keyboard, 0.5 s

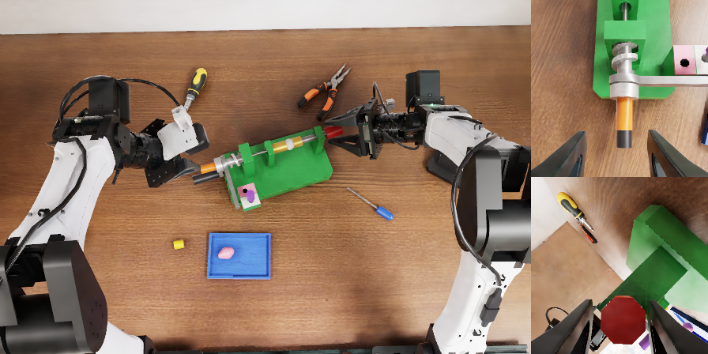R 132 798 406, -89 43 16, 22 71 -67, 38. L -141 746 324, 58 78 23, 33 4 -94, 40. Camera 883, 0 93 36, 100 1 0

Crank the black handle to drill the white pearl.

R> f2 L> a28 f40 s9 l3
